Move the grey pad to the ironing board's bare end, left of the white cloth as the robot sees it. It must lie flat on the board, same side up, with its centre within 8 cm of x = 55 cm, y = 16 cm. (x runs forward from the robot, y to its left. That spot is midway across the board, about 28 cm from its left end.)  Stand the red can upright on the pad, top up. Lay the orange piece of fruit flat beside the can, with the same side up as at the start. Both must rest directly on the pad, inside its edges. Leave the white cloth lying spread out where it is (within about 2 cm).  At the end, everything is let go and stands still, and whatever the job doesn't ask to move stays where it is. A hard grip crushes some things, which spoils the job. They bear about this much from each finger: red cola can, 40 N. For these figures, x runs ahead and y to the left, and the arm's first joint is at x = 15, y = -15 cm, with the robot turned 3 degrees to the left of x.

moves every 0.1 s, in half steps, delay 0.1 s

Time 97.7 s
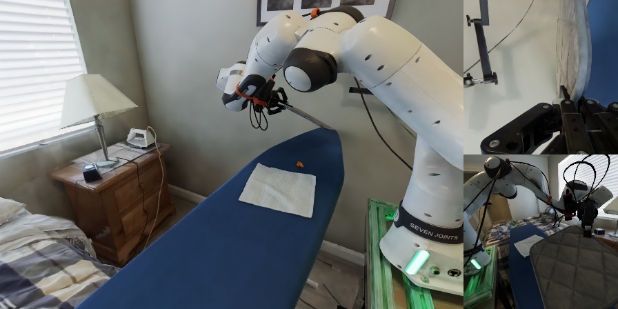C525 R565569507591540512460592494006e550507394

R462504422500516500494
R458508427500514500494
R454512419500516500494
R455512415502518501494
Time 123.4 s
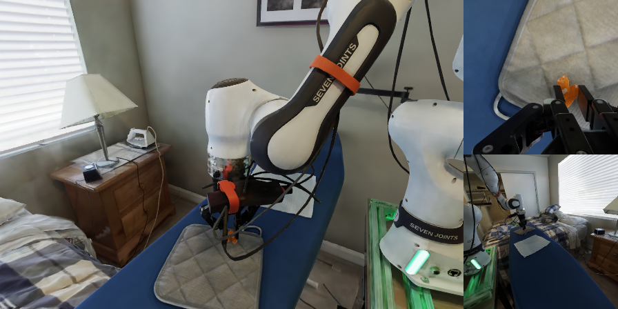C525 R496608352499600499403499475022e586467350

R495528497
R494524498
R494518498
R494512498
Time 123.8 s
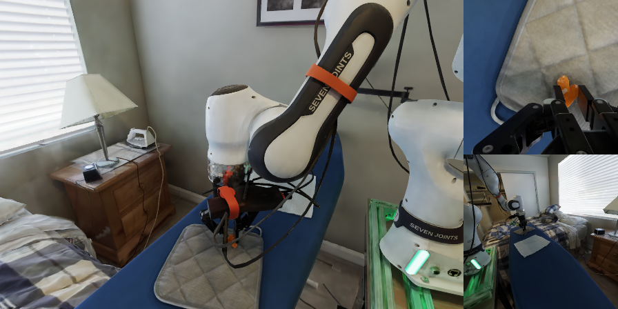C525 R496610352499600500403499475022e584468348

R494508498
R494506498
R494506498
R496506499
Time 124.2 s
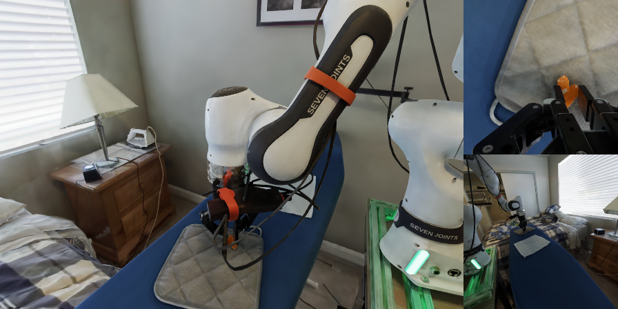C525 R496611351499600500403499475022e584468348

R497506500
R499504502
hold
hold
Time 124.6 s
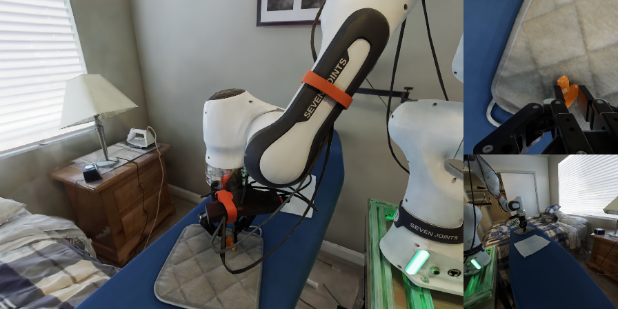C525 R495612352500600500403500474022e583469346

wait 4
R504498498
R504498498
R504498498
R502490501498500499526
R500480503498500499526
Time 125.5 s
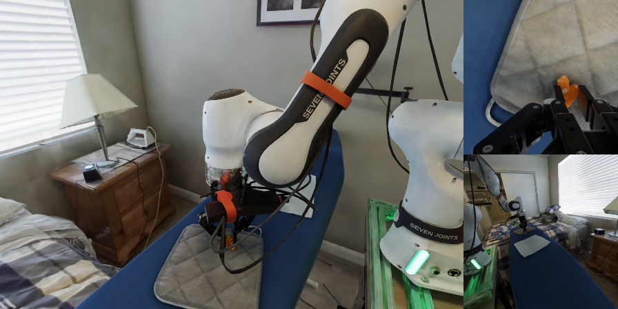C525 R495612352500600501403500474022e583469347

R510442510497500498526
R520406517495498497518
R543400530491498496540
R562406536485498497540
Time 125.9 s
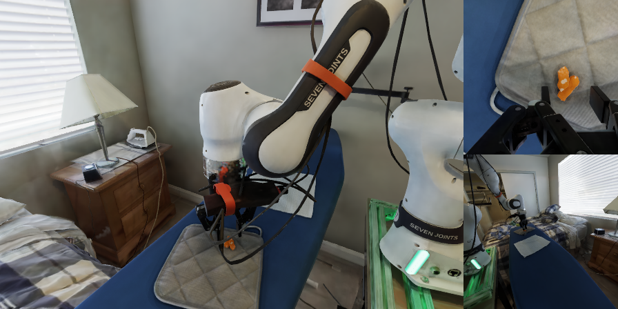C525 R495607354502600501404502473048e586467350

R571430535484498499539
R585458540482496497530
R595476539482494495521
R600486543482492495512
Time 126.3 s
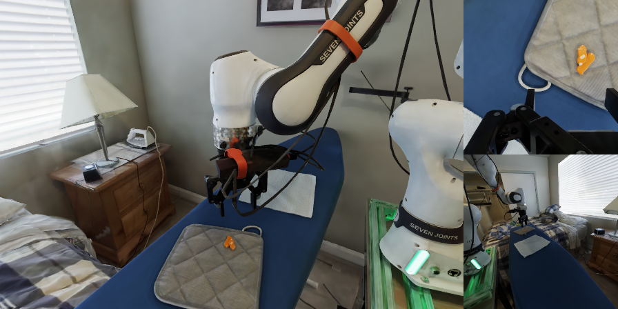C525 R502597361504600495404502472080e598464364

R580490532485492497500
R578490532484492499500
R581490534482490497500
R589490540483490496500e588514556
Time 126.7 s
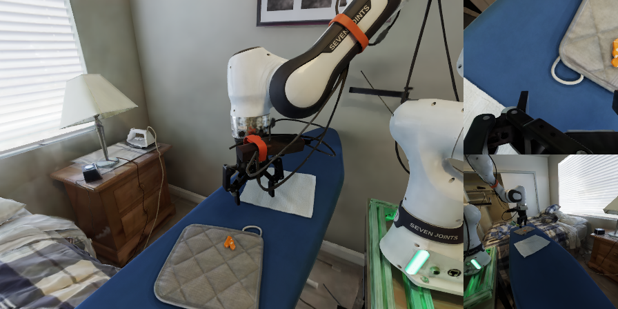C525 R514595369508599487405503468088e609465373

R573492532485492497500e577512544
R575492533485492497500
R576492534485490497500
R585492542485488497500
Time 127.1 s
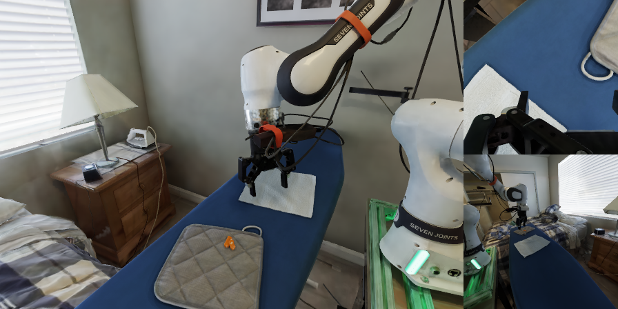C525 R523594375511597481406504466088e617466378

R569494534487490498500
R571494535486492500500
R574494534485492497500
R583494541485490497500
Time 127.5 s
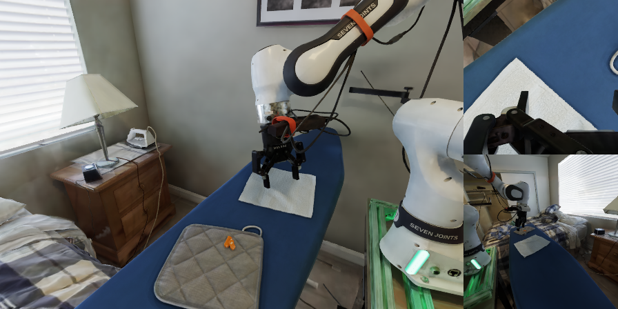C525 R533592383514596474408504462088e625468381

R568496533487492498500
R568496535487492498500e555518512
R572496536487490498500e550518508
R580498543486490495500
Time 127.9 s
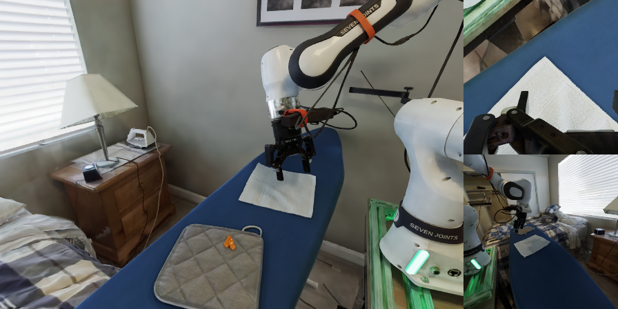C525 R543591389517593468409503459088e632470383

R564500537491492496500
R565498540491492496500
R571496542489492495500
R579494548487490494500
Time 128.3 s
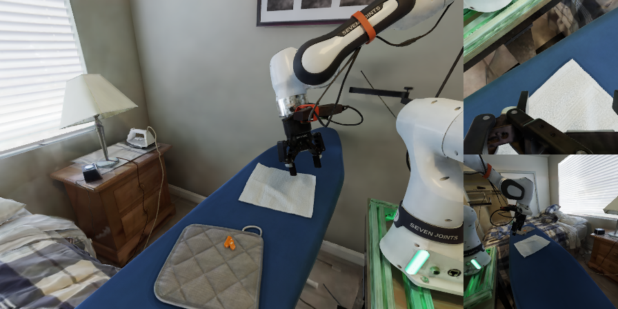C525 R553591395521590462410502456088e636471382

R563496539491494496500
R565496540491494496500
R570498539491492496500
R582498543489492495500
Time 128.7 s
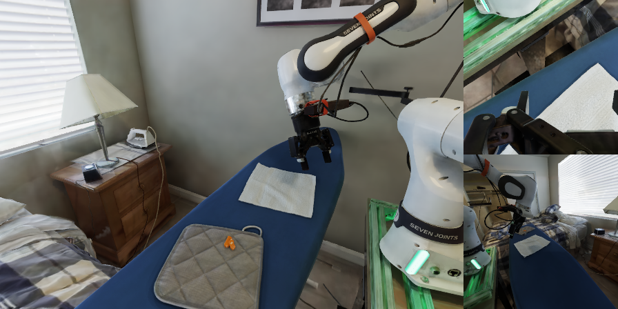C525 R565590401525586456412501453088e640472382

R565500536493494495500
R569500534493494495500
R575502533492494494500
R585502535490494493500e518506495
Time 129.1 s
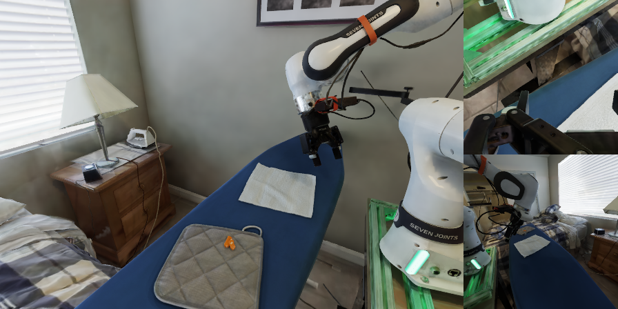C525 R574589406527584452413500451088e643473381

R567502530493496495500e512504496
R570504529493496495500
R577504529495494494500
R590506531491494491500
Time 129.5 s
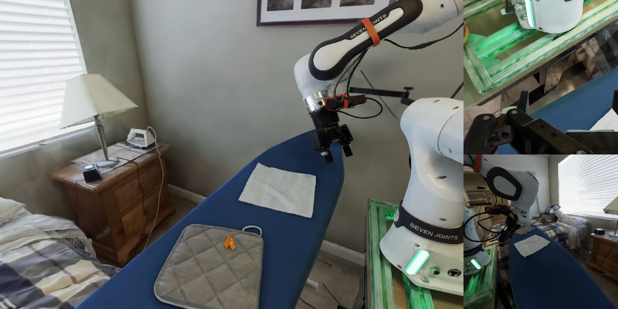C525 R585589409529580448413499450088e645473380

R572506526495494494500
R577508527495496494500
R582508526494496491500
R594508526492496490500
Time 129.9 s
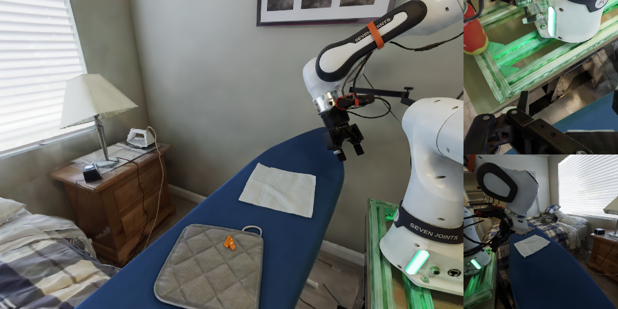C525 R597589413532577444414498449088e647474378

R576508521496496492500
R578510521496496492500
R585510518497496491500
R597510519495496489500
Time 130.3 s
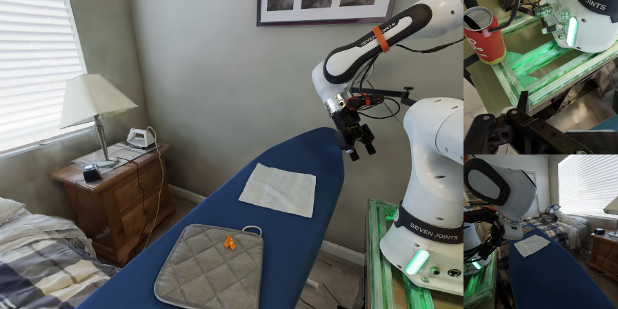C525 R608589415533574441414498449088e649474377

R581510517494496491500e491494496
R583510517494496491500e487494498
R589510519495496489500
R598508520494496488500
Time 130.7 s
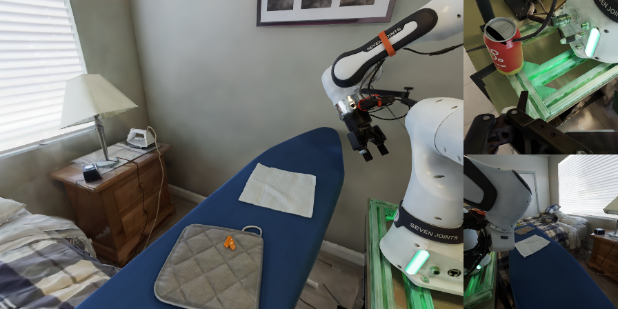C525 R620590416535571438414497449088e650474376

R583508517495496489500
R576506517497496491500
R566506517497496491500
R560506515497494491500
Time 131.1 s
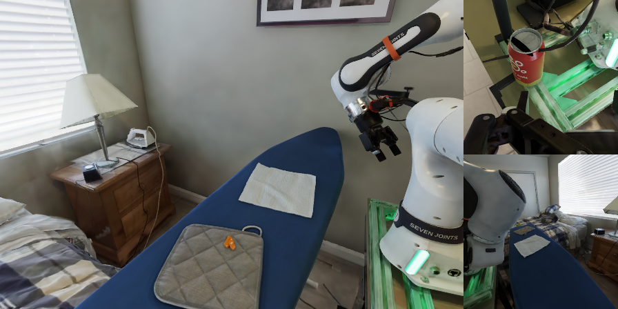C525 R630591417536568436414497449088e650474375

R554506513499494492500
R547504513499494492500
R540504513499494492500
R535504512499496492500
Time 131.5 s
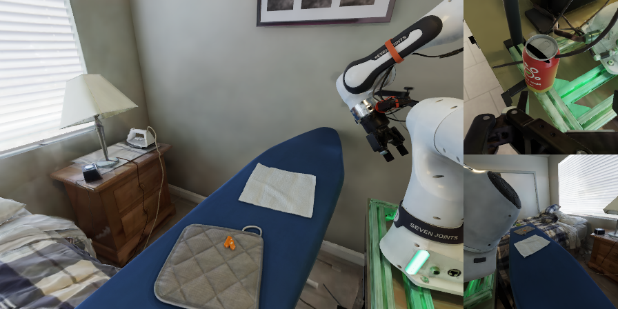C525 R636591417537566435414497449088e649474375

R532504513500496493500
R530504513500494493500
R530502513500494493500
R525502513500494493500
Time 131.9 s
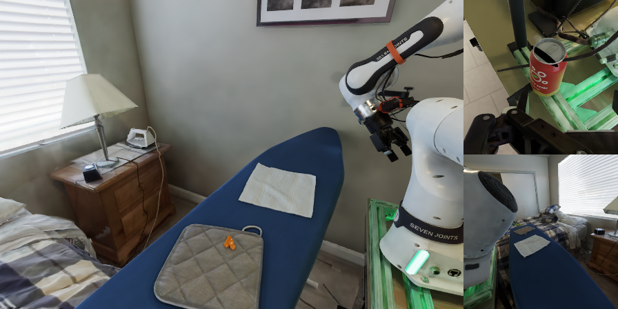C525 R640592418537565434414497449088e649474375

R521502512500494493500
R516504511500494493500
R514504512502494494500
R511504512502494494500
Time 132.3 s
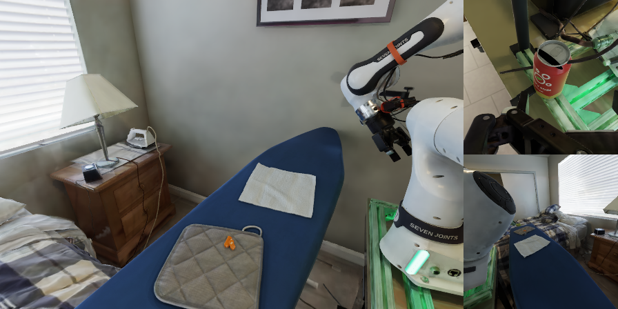C525 R641592418537565434414497449088e649474375

R511502512502494494500
R508502510502496494500
R504502508
R502502504
